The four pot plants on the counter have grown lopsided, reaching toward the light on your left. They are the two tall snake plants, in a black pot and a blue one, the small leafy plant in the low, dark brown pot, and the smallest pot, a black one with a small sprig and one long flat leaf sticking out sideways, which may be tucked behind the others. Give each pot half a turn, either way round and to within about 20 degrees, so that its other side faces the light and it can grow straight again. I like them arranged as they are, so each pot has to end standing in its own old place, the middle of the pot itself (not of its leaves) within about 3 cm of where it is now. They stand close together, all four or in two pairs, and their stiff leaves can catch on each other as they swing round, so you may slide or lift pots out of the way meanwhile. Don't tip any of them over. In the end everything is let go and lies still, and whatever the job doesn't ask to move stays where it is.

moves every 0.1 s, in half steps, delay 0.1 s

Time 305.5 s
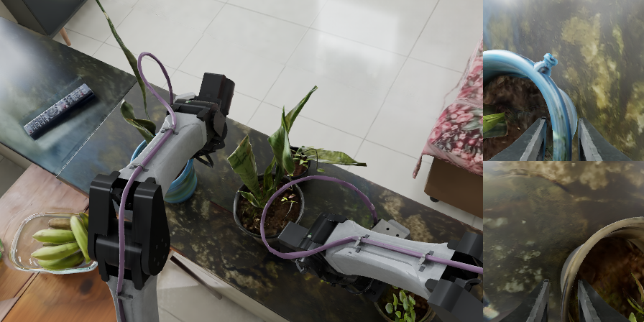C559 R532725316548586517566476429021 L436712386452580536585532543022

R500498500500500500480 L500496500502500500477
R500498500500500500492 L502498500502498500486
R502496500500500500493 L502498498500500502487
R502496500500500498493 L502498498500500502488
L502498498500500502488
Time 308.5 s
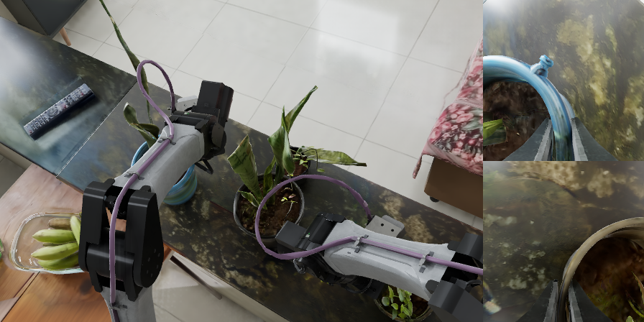C559 R531723317549585521573473438008 L437711384455578543588531536012

R447484520505440508493 L533496482496554498490
R449484520505440510494 L535496482494556498490
R451484519507440510493 L535496482494556498490
R449484520507440510494 L537496483496558496490
R447484520509438509494 L537494481498558496490
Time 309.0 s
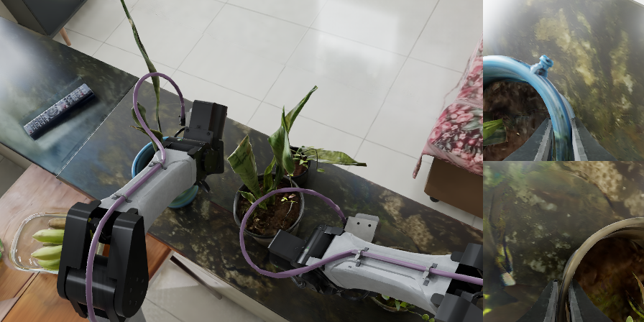C559 R525724319540586532590471466008 L441711379468579553594532510012

R443482522509438511494 L535494482498558496490
R441482522509438511494 L535494482498558494490
R442480524511438513494 L533494484498560494490
R439478522511438515494 L535494484498560494490
R439478522511438515494 L535494482498560494490
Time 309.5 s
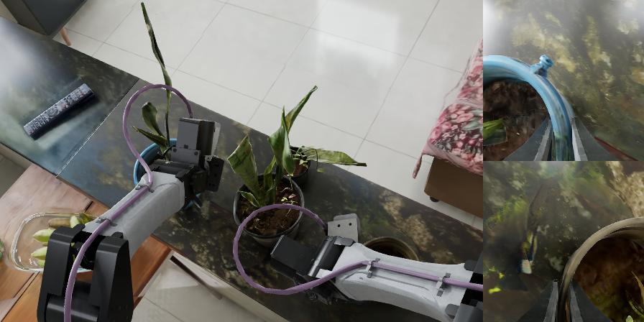C559 R520724320527587541596470499008 L443712374484579558593532482012

R433476523509438517494 L537494479498562496490
R431476523509438519494 L537494477498562494490
R431476523508438522494 L538492475500564494490
R431474523508438522494 L538492475499564492490
R430472525508438524494 L540492475499564492490
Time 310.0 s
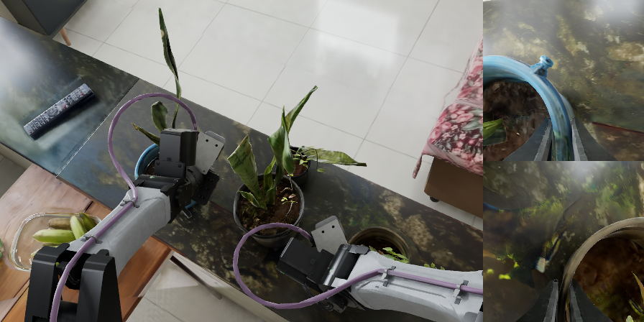C559 R516725320513588546589469533008 L444712369500580560584533456012

R432470531508438526494 L540492475499566492490
R432470531508438528494 L540492473499566490490
R430472531508436528494 L538492471499566490490
R428472531508436528494 L540492467499566490490
R426476531508434528494 L540492465499566490490
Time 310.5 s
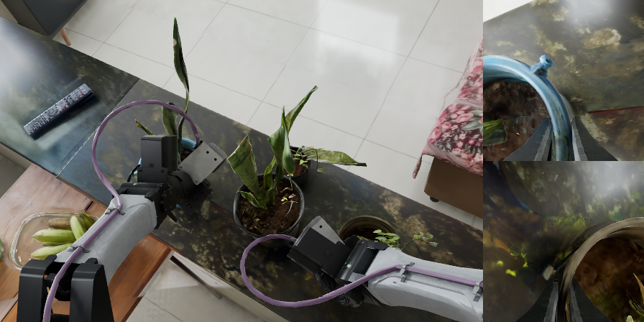C559 R514725323498590544574471561008 L445712366516581556567533434012

R426482531508434528494 L542490463499568488490
R433492523508450528494 L541490461497568486490
R441502514506464528494 L541490461497568486490
R446502506506476526494 L541488461497568486490
R450500503504482524494 L542488463497566484490
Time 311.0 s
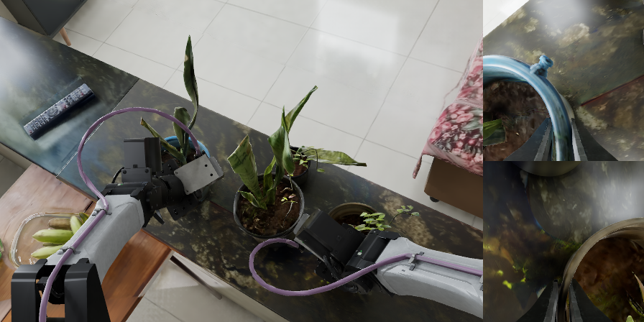C559 R510725327486590542558473577008 L445712362529582550547534418012

R454500501502486522494 L542488467497566482490
R456500501502488522494 L542488467497566482490
R458500501502490522494 L542488467497566480490
R458500501502490524494 L544486465497566480490
R460500501502492522494 L544486469494552478490
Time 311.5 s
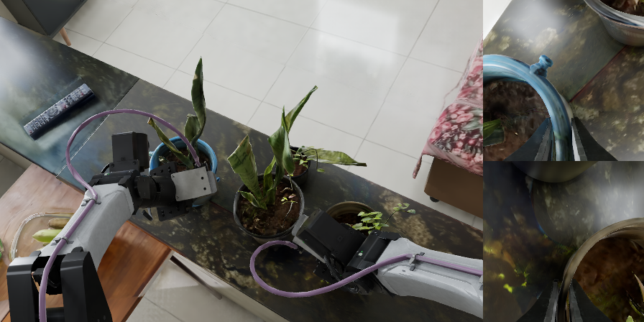C559 R509725327483589543555473579008 L445712358541584536516532407012

R466500498499492518494 L544486467494550476490
R474500498499494514494 L542486463494550476490
R482500497499496510494 L542486467494544476490
R486500499500498506494 L542486471492532474490
R490500499 L542486475492522474490
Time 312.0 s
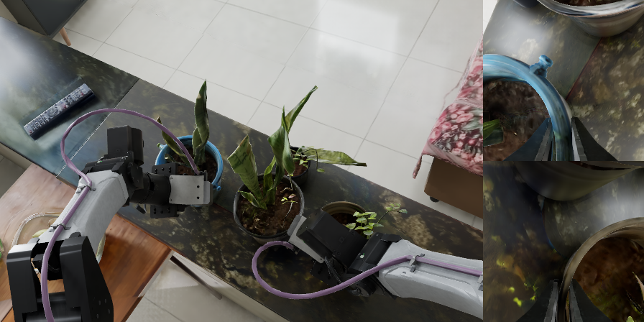C559 R505725327475587543554476580008 L445712356547585526494532405012

R494500500 L541486479492516474490
R496500502 L541486481492512474490
L539486483492510474490
L537486485492508474490
L535486488494508476490
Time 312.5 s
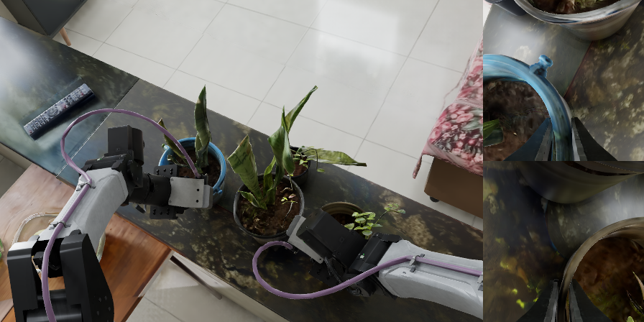C559 R505725327474587542554477581008 L445712354549584522490530405012

L532486492496506478490
L530486496499506480490
L526488498501504482490
L524488500501504484490
L524488500501504484490
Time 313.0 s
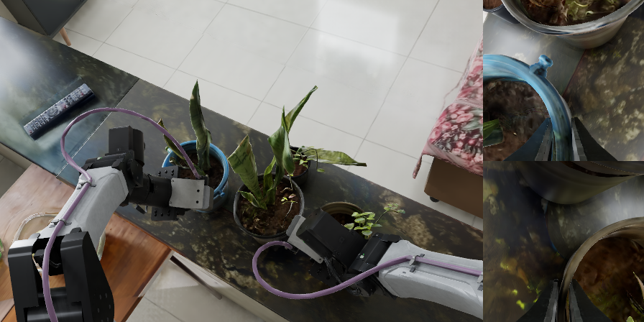C559 R505725327474587542554477581008 L447712353552583519489528405012

L522488502503504486490
L518488503503504488490
L516488505505502490490
L515488507505502492490
L511490509506502494490
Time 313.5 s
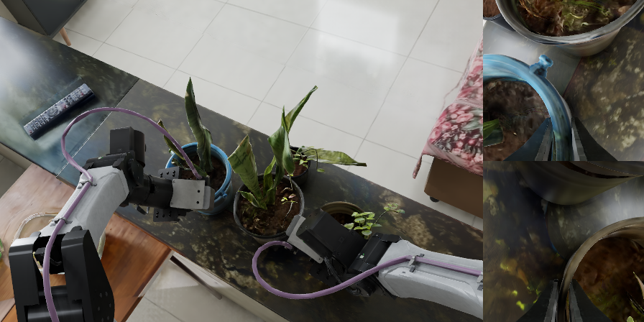C559 R504725327473587542554477581008 L448712352555582517490526404012

L507490510506500494490
L507490510506500496490
L507490510506500496490
L505492508506500496490
L505492508506500496490
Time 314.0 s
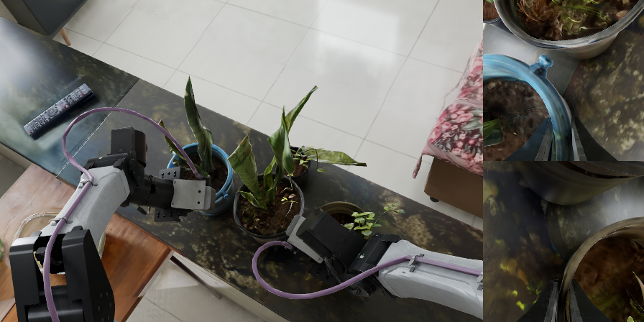C559 R504725327473587542554477581008 L449712352556581516489526404012

L503492508506500496490
L503492508
L501494508
L499494508
L497494508
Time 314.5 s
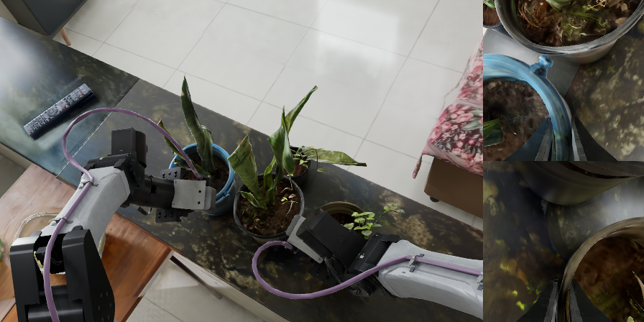C559 R504725327473587542554477581008 L450711351558580516490527404012

L497494508
L497494508
L498494504
L500494502
R500500500500500500523 L500494500504500502524
R500500500500500500523 L498494500504500502524
R502500500500500500517 L496498496500498504518
R500492500 L483516487491496515500
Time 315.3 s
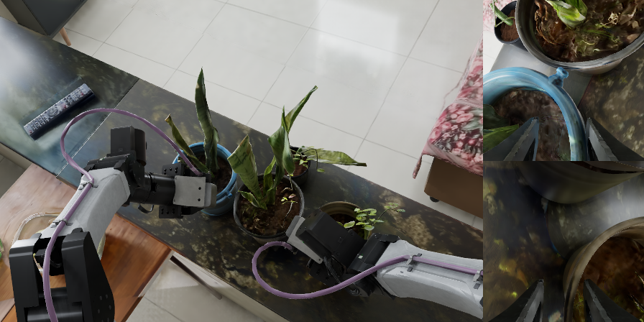C559 R505726327474587542554477581029 L453708354563575520490534406034

R500488500 L477524484487494517500
R500488500 L477524484487494519500
R502466494 L468502478487494519500
R503442486 L462480473489494517500
R506402474 L452450469491496517500
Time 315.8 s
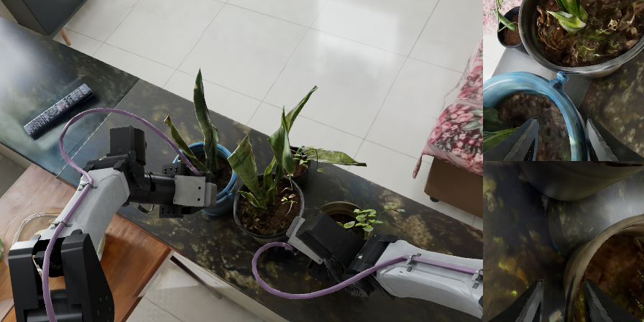C559 R505726327475587541554477581029 L453707353564574520490534406034

R506372466 L446430468493496517500
R521384456504498500500 L438440466493492519500
R545414453504500494500 L437458460491490519500
R565452449503500488500 L441478458489488517500
R557482460501502484500 L452494467487490517500
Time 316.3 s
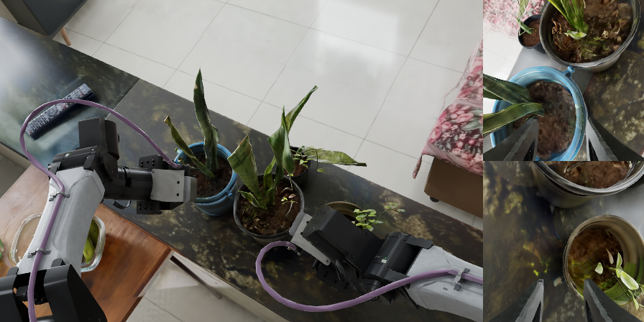C559 R506707321470585543554478581029 L447693351562574524492537408034

R552490466499502488540 L452500473489488519540
R542488475500502496540 L452502479491488521540
R543484477500504500533 L449502482493486521526
R537478481500504502513 L449504482493488521506
R527480486500504502506 L455508483491488519500
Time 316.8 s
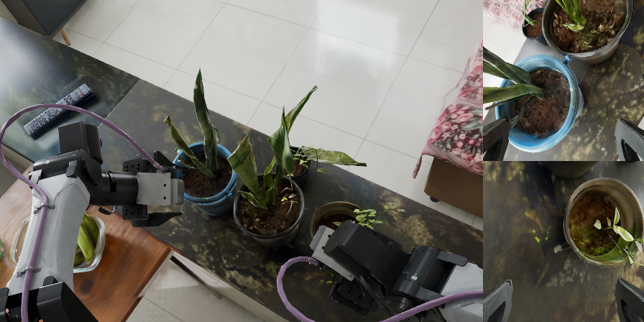C559 R516704313474587542552476582077 L442688348560575529496538408077

R521486487 L459512483489490519500
R521490487 L461512483489490519500
R521490487498502502500 L461512483489490519500
R521490487 L459510485491490519500
R519488489 L461510485491490519500
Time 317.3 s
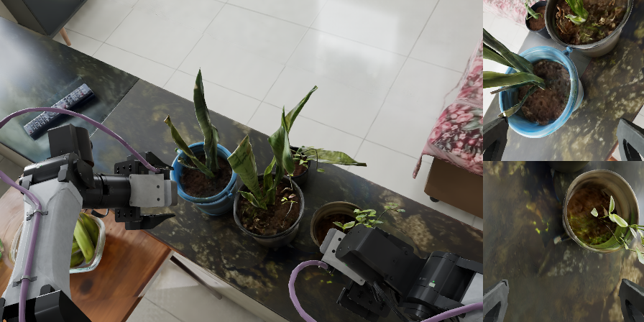C559 R519702311474587542553477582080 L439687347557576531499539408078

R514490493 L465512486489492517500
R510494497 L469514486489492517500
R508496499 L471516488489494517500
R508496499 L471516490489494517500
R508496499 L471516490489494515500
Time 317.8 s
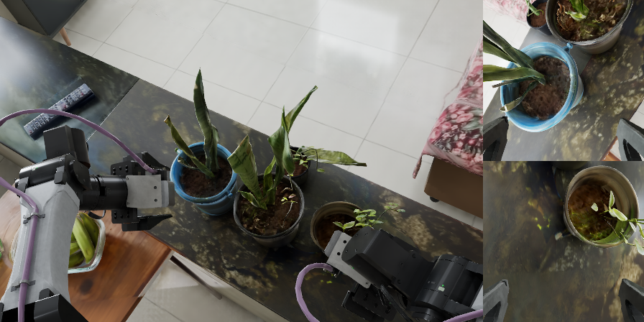C559 R521701310473587542553477582080 L438687346556576532499539408078

R508496499 L471516490489494515500
R506496500 L475514492491494515500
R504496500 L481512493493496513500
L488510497495498508500
L492506499
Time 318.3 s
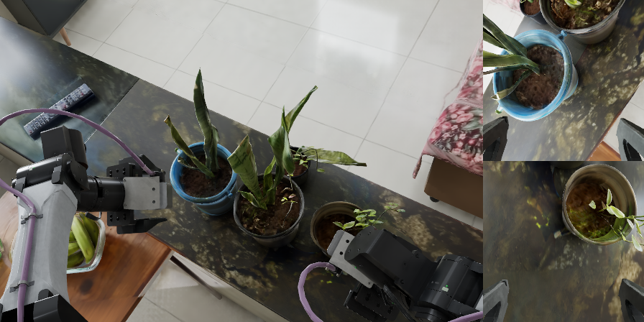C559 R521701310473587542554477581080 L435688345551580530499536407078

L496504500
L498504500
hold
hold
hold
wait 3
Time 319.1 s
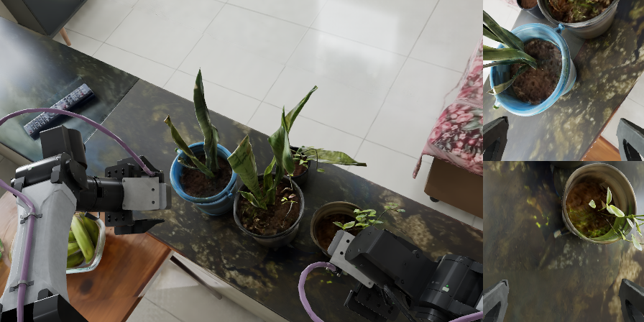C559 R522701310473587542554478581080 L434688345549582530499535406078

hold
hold
hold
hold
hold
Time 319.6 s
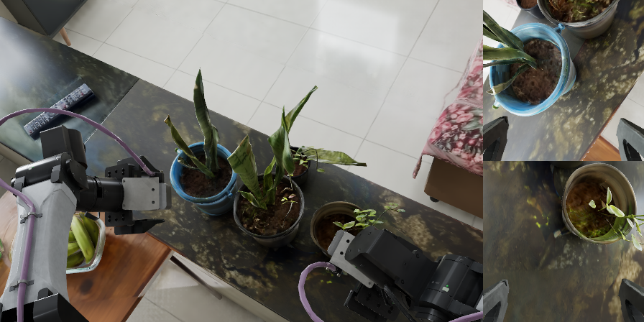C559 R522701310473587542554478581080 L434688345549582530499535406078

hold
hold
hold
hold
hold
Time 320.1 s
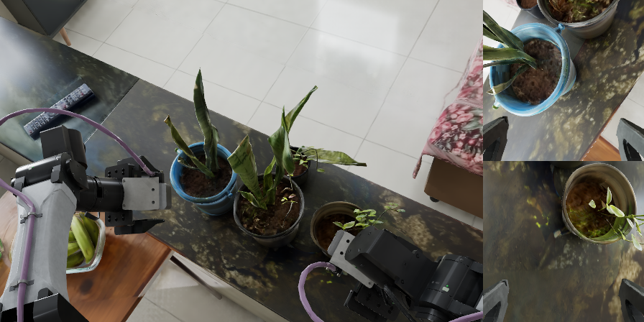C559 R522701310473587542554478581080 L434688345550582530499535406078

hold
hold
hold
hold
hold
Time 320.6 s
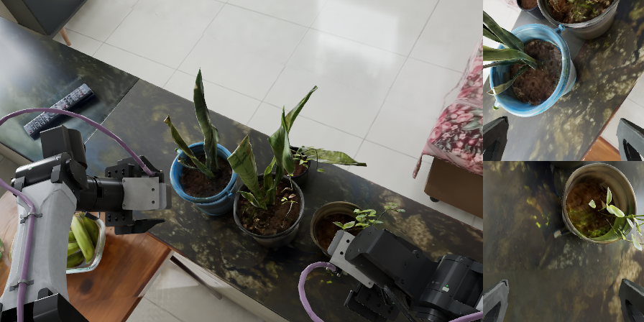C559 R522701310473587542554478581080 L434688345550581530499535406078

done
